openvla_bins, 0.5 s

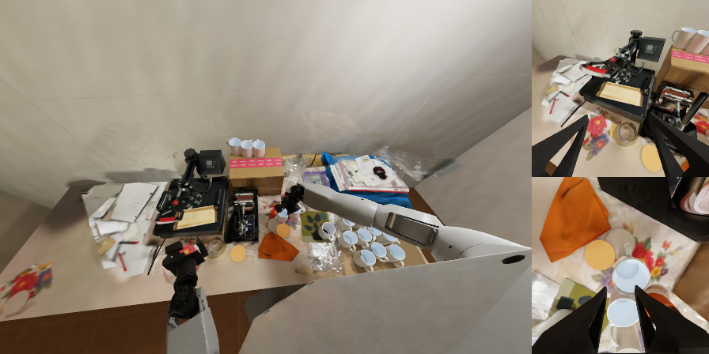R 125 207 901, -21 66 72, -46 -71 52, 42. L -312 265 587, -42 -41 81, 89 -36 28, 89. Base. Head -25 54. Camera 991, -1 -59 -80

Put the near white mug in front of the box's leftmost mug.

129 163 162 127 129 127 119 128 128 128 128 128 128 253 128 128 128 128 128
